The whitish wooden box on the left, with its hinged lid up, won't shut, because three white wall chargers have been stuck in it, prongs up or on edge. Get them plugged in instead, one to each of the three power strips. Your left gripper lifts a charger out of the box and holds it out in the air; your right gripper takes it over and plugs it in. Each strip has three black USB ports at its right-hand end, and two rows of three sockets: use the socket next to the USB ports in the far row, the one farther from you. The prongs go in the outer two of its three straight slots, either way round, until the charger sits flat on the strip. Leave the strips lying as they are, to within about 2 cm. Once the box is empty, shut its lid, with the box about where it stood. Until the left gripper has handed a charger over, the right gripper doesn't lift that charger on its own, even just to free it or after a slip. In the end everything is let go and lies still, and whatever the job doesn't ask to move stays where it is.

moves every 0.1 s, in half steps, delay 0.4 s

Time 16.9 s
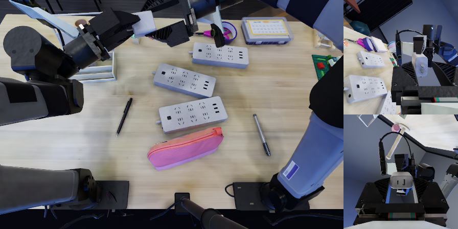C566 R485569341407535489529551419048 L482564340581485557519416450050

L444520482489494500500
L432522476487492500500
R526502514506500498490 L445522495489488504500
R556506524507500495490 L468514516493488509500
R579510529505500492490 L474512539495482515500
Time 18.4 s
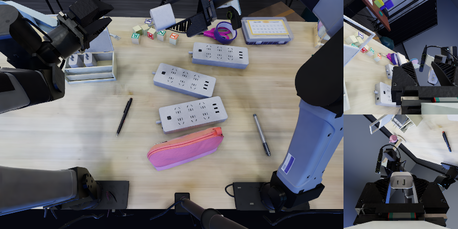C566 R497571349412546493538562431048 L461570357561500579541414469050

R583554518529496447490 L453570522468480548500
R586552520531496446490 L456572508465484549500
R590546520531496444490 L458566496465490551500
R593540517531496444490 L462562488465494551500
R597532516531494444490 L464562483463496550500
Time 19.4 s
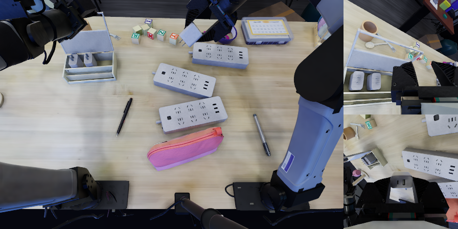C566 R518589358446583510574553459048 L442584369522547586583445508050

R609490524538492441490 L474536439456514544500
R610490526537490439490 L477536436454516542500
R612488527539492439490 L477546442453516541500
R614482531542492440490 L476556451450516538500
R609484535538494446490 L484574478454514525500
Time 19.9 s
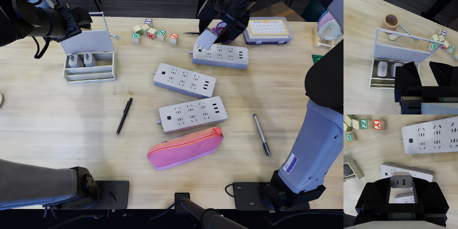C566 R531593361469593521590536475048 L435589363506568573595473517041

R603486543536498453490 L489584504459512515500
R594490549534500458490 L495584517466510506500
R580486537528502466490 L500562513475508503500
R567486537523504475490 L505530502485506501500
R559486538521506482490 L509504495492506501500
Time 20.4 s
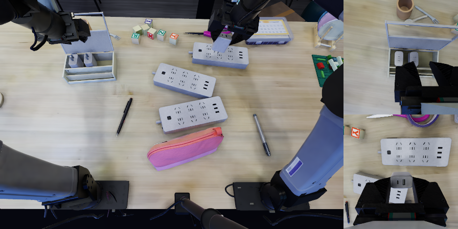C566 R544598363492594533599513488048 L430597359494584555599497515041

R555494535518506485490 L511496494496506499500
R553506529512508485490 L512498491496506499500
R549512523508508486490 L511502490496506499500
R544516520505508485490 L511502490493506498500
R543522518503508486490 L511502490496506499500
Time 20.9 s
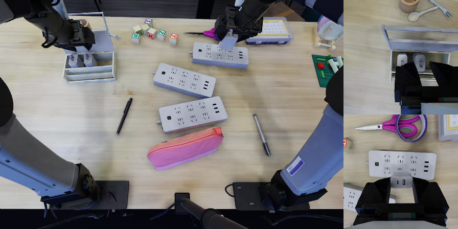C566 R551601370500591541600504493048 L428606362493589545599500514041

R542522517503508486490 L508500493497504499500
R542518517504510488490 L505500496
R542516517504510488490
R541514513504510488490
R538512510504508488490
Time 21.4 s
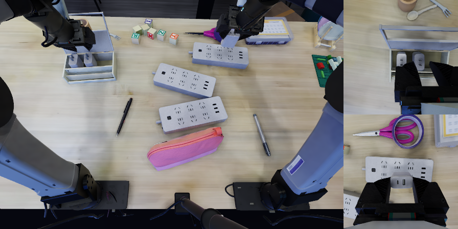C566 R554603373500590544600503493048 L429606361494590544599501512041

R534508507504508488490
R534506505502508489490
R535508502502510489490
R535508502502510489490
R532508501500508489490
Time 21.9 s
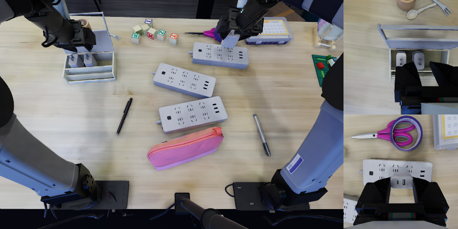C566 R555605375500589545600503493048 L429606361494590543599501512041

R525504499501506491490
R515500501502504493490
R506500500
hold
R498496501
